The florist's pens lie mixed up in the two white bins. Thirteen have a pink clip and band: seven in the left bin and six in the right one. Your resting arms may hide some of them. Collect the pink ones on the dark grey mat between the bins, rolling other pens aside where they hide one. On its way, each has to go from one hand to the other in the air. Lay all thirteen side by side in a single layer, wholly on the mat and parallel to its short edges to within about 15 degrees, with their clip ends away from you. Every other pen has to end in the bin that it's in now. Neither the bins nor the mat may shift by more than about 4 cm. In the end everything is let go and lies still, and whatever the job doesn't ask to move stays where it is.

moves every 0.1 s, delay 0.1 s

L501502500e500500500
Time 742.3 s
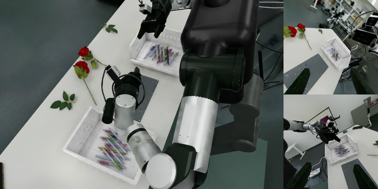C557 R505656429459524412425547547086e593650492 L486671387500535594577440522086e518628278

L503506498498501499500e499500500
L504512496494502498500e497499501
L506518494492504497500e495499502
L508524491490504497500e494499502
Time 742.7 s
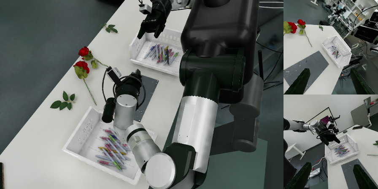C557 R505656429459524412425547547086e593650492 L487675386503540592576439524086e518628278

L508530486486504496500e494498502
L507533482484504496500e493498502
L504536478482502496500e492497503
L502538473480501496500e492497503
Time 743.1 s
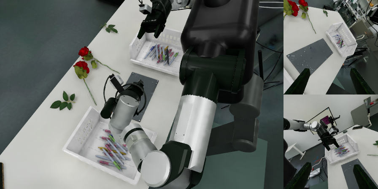C557 R505656429459524412425547547086e593650492 L490688379510558581573441533086e515628279

L498539468478500498500e492497503
L493538464477498499500e492497503
L489535460477496500500e492496503
L484532458477494502500e492496503
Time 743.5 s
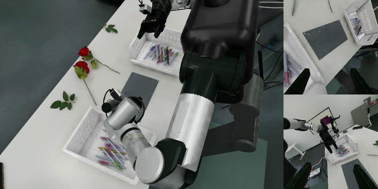C557 R505656429459524412425547547086e593650492 L489705364511581558570452553086e512627280

L481528457478493503500e492496503
L479522457479493505500e493496503
L477517459481493506500e494496502
L477512463483492506500e494497502
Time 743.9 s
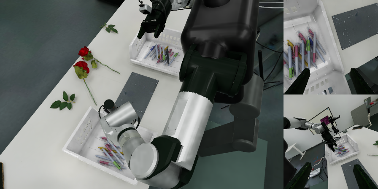C557 R505656429459524412425547547086e593650492 L481716346501595530565476572086e509625281

L478508468486493507500e495497502
L482505475489495506500e496497501
L487503480492496505500e497498501
L491501489495497503500e499498500
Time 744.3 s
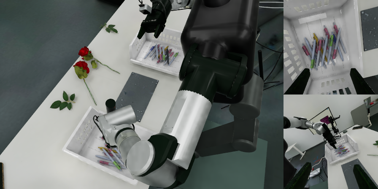C557 R505656429459524412425547547086e593650492 L473719334490599511558497581086e507624281

L497500495e499499500
hold
hold
hold
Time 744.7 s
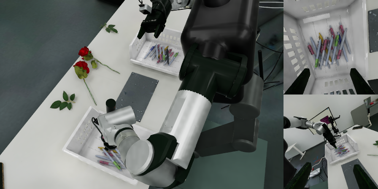C557 R505656429459524412425547547086e593650492 L471720332489599507557500582086e507624282

hold
R500500500500500500460 L500500500500500500460
R500500500500500500460 L500500500500500500460
R500500500500500500475 L500500500500500500460
R500500500500500500494 L500500500500500500461
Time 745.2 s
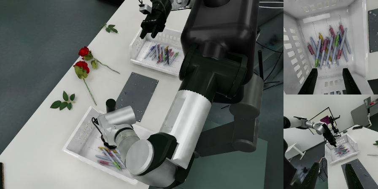C557 R505656429459524412425547547050e593650492 L471720332489599507557500582046e507624282

L500500500500500500474
L500500500500500500490
hold
hold
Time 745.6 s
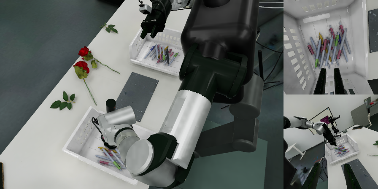C557 R505656429459524412425547547047e593650492 L471720332489599507557500582015e507625282

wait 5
L498505503501501500500e499505502
L492520512502503501500e496519510
L489537526503506501500e491535522
L489546537503510501500e487542532
L490546543501513501500e485540539
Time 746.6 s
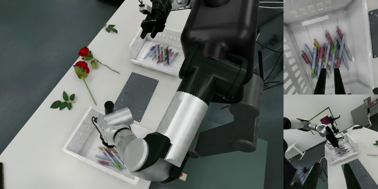C557 R505656429459524412425547547047e593650492 L468730338488599510562499578015e505633288

L493538541500513501500e486532539
L496523531500509501500e491520527
L498509513500503501500e497508511
L500502503
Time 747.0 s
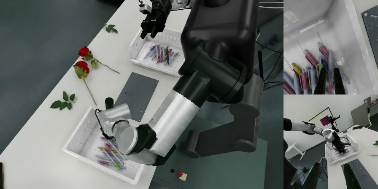C557 R505656429459524412425547547047e593650492 L465743351488599512573500568015e500644300

hold
hold
hold
L501502501
L501503501
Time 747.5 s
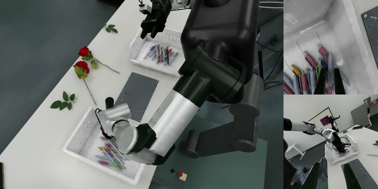C557 R505656429459524412425547547047e593650492 L465743352488598512573501568015e500645301

L501506501
L500508500
L500508500
L500506500
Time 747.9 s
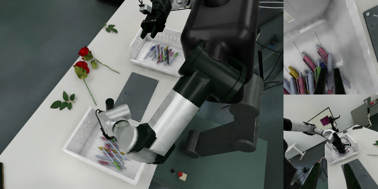C557 R505656429459524412425547547047e593650492 L465746352488599512573500568015e500646301

L501503501500501500485
L500501501500501500485
L500501501500500500491
L500501501501500500491
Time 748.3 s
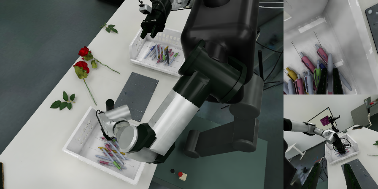C557 R505656429459524412425547547047e593650492 L465747352488599512573501568010e500647302

L500500501501500500491
L500494501
L501488500
L499485499
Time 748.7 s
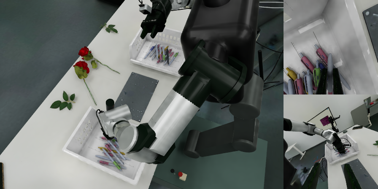C557 R505656429459524412425547547047e593650492 L465745352488598513574500568009e500646301

L499488499
L499493500
L499498499
L499499499
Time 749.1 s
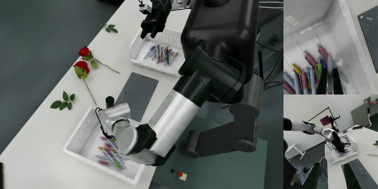C557 R505656429459524412425547547047e593650492 L465742352488598513574500568009e500644300

hold
R499501500e500500500
R498505499500501497500e499501499
R496510498500503493500e497503498
R494514497499504490500e496504497
R492517496499505488500e494505497
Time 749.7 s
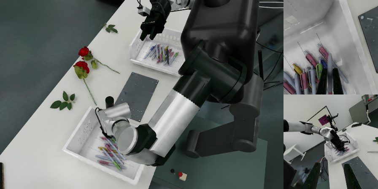C557 R505658429459526413429551549047e593650491 L465742352488598513573500568009e500644299

R491520495499506487500e493506496
R490522493499507486500e493507495
R490525493499508484500e491508494
R489525492498509483500e491508494
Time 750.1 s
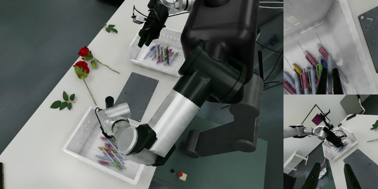C557 R501668426456535417449566555047e590653490 L465741352488598513573500568009e500644299

R489525491498510483500e490508494
R489525490499510484500e489507494
R489525490498510484500e489507493
R490524489498510485500e489507493
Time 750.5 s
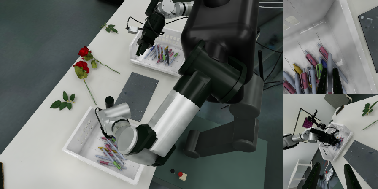C557 R496679423454545423477577559047e586656487 L465741352488598513573500568009e500644299

R490522489498510486500e490507493
R491520489498510488500e490506493
R491518490499510489500e491506493
R493516490499509490500e491505494
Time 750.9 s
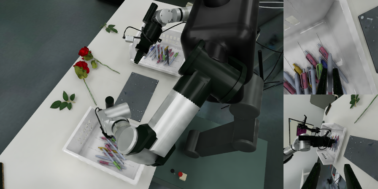C557 R492688419452552430503581558047e582659484 L465741352488598513573500568009e500644299

R493512490498508492500e492504494
R494511492498506494500e493504495
R495508493499505495500e494503496
R497506495500504496500e496502497
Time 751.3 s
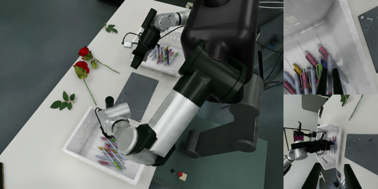C557 R489693416451557434519581555047e579661482 L465741352488598513573500568010e500644299

R498503496e498501498
R499501498e499500499
hold
hold
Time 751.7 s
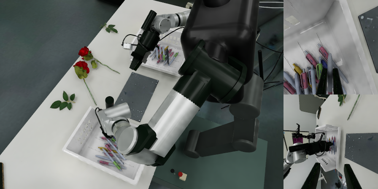C557 R488695415450558435522581555047e578661481 L465741352488598513573500568010e500644299

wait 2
Le500500501
L501500501500498499491e500501501
L502499503501495498491e500501501
L503499506502493498491e500501502
L504499508502491497491e500502502
L505499510503489496491e500502502
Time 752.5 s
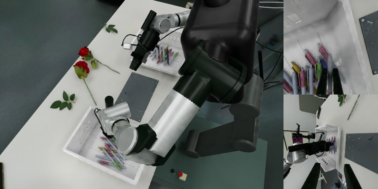C557 R488695415450558435522581555047e578661481 L466741353490599513568497574010e500644300

L504498511504488496491e500502502
L504497512504486496491e500502502
L506496514505484495491e501503503
L507496515505483493491e501503503
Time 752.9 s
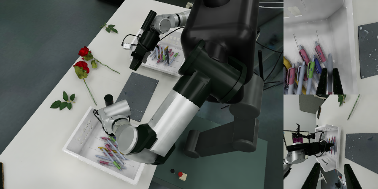C557 R488695415450558435522581555047e578661481 L468741356492598516554491584009e500644300

L508496515504481492491e500504504
L508496516504480492491e500504504
L508494518505479492491e500504503
L508493519505478491491e501504504
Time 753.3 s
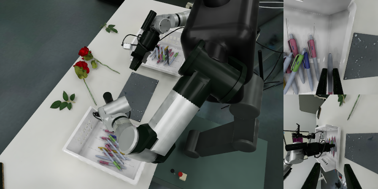C557 R488695415450558435522581555047e578661481 L471739363498598522522479595009e500646302

L509493519505477490491e501504504
L510493519504476489491e501504504
L510492520504476488491e501504505
L510491521504476487491e501504505
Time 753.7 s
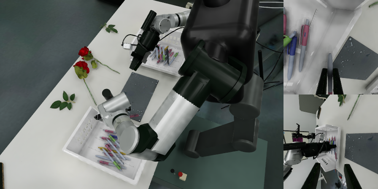C557 R488695415450558435522581555047e578661481 L475736370504596528484473595009e500647303

L510490521504476486491e501504504
L510489521504475485491e501504504
L510488521503475485491e501504504
L511487521502475484491e501505504
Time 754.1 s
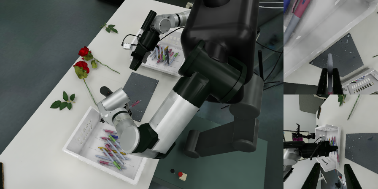C557 R488695415450558435522581555047e578661481 L479731379512592537444476579009e501649304

L511487521502475483491e502505505
L510487520502476483491e502505504
L510486520501476482491e501504504
L510485520501477482491e501504505
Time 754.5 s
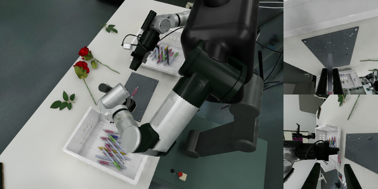C557 R488695415450558435522581555047e578661481 L483727386519588544417490555009e501650306

L510484520501478482491e501504505
L510483519500478481491e502504505
L510483518499479480491e502505505
L509483518499480480491e501504505
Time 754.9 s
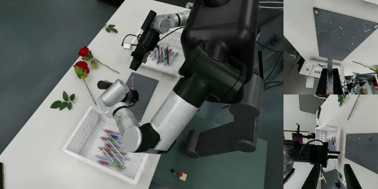C557 R488695415450558435523581555047e578661481 L487719394527581552404520519009e502652308

L509483517499480481491e501504504
L508483516498482481491e502504504
L509483515498483480491e502504505
L507483514498483481491e501503504
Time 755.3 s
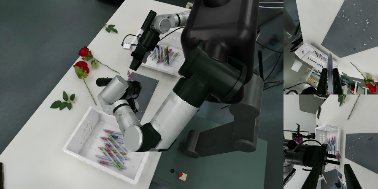C557 R488695415450558435523581555047e578661481 L491712401534573559413548490009e502654309

L507483513498485482491e501503504
L508484512498487482491e502504504
L507485512498487482491e502504504
L506485511498488483491e501503504
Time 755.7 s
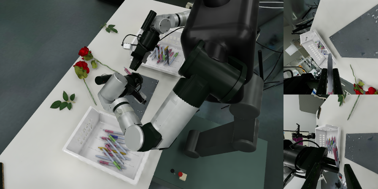C557 R488695415450558435523581555047e578661481 L494705406539566565433568470009e503655311

L506485509498490484491e501503503
L505486508497491485491e501503503
L505488508497491487491e501502503
L505488507498493488491e501502502
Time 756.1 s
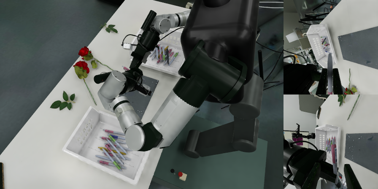C557 R488695415450558435523581555047e578661481 L496700409543559568457580458009e503656312

L504489506499494489491e501502503
L503491505498494490491e501502502
L503493504498495492491e501502502
L503494504499497494491e501501502
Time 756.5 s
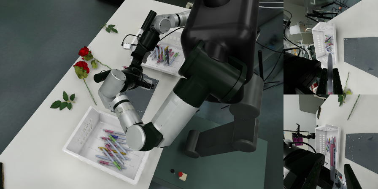C557 R488695415450558435523581555047e578661481 L497696411545555571473584452009e504656313

L502496503500498495491e500501502
L501497502500499497491e500501502
L500498501e500501501
hold
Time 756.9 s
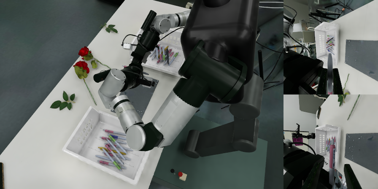C557 R488695415450558435523581555047e578661481 L498694412546553572479585451009e504657313

hold
hold
hold
R500500500499501500466
R500500499499501500466
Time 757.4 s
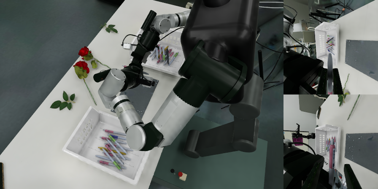C557 R488695415450558435523581554040e578661481 L498694412546553572479585451009e504657313

R500500500500500500468
R500499500500500500484
R500500500500500500491
R500500500500500500492
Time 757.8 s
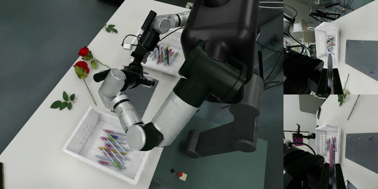C557 R488695415450557435523581554010e578661481 L498694412546552572479585451009e504657313

R500500500500500500492
L500500500500500500514
L500500500500500500505
L499499499
L499498498
L498497497
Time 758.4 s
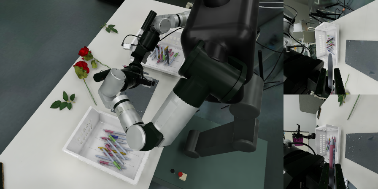C557 R488695415450558435523581554010e578661481 L498694412546552572479585451015e504657313

L498498496
L498498496
L499499496
L499499497
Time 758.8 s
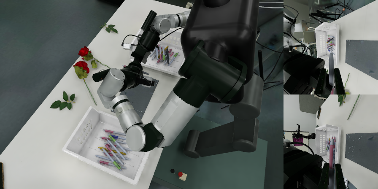C557 R488695415450557435523581554010e578661481 L498693411546552572479585451014e504656312

L499499497
L498498496
L498499496
L499499496
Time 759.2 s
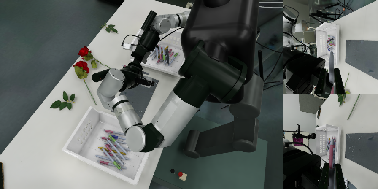C557 R488695415450557435523581554010e578661481 L497692410546552572479585451014e504656312

L499499496
L498499496
L499499497
L499500498
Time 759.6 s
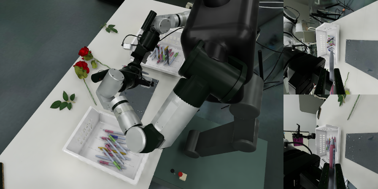C557 R488695415450557435523581554010e578661481 L497691409546552572479585451014e504655311

hold
hold
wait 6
L496512490494501503500e496495497
L482542460480503510500e487483490
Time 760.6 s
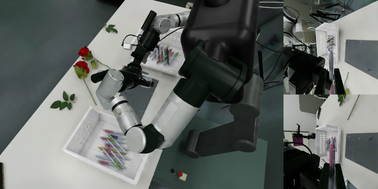C557 R488695415450557435523581554010e578661481 L496692408546554571479584450014e503654310

L459568419463505518500e477468483
L436569381452505523500e473456479
L423547361451503524500e477452479
L428519368457500521500e484457481
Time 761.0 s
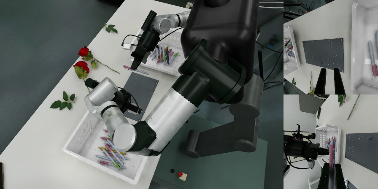C557 R488695415450558435523581554010e578661481 L476717369529592526457536417014e495642304

L453501411472499514500e491471488
L481497465489500506500e497488495
L497499495
hold
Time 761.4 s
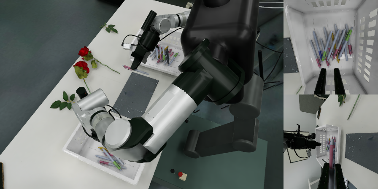C557 R488695415450558435523581554010e578661481 L460719339512599493455500411014e492632299

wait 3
L504509505500498499500e501507503
L514530513500492499500e504522511
L528552523500487498500e510537519
L541561529500485497500e516544524
